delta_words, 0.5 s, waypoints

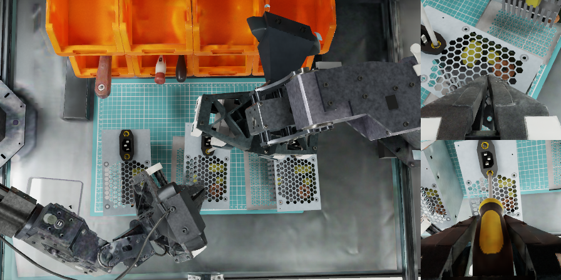R 44 516 86, -25 97 0, 95 25 -17, 25. L -7 641 15, 61 66 44, 49 12 -86, 0. Camera 806, 2 99 16, 100 -2 0

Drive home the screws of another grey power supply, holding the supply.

R right 4 up 16 away 1 tipaway 0 close 25 L left 1 down 3 away 1 ccw 1 tipleft 1
